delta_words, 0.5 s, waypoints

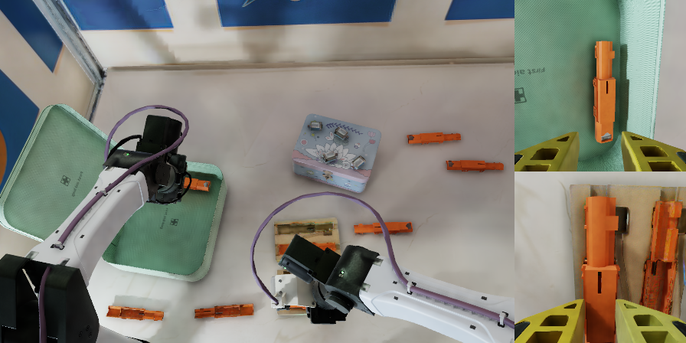R 39 808 129, -19 98 0, 0 0 100, 18. L -253 758 374, -11 92 37, 17 -35 92, 26. Camera 856, -8 89 46, 100 10 0

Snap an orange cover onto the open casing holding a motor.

R right 17 down 27 near 8 tipnear 2 tipright 5 close 15 L right 0 close 1
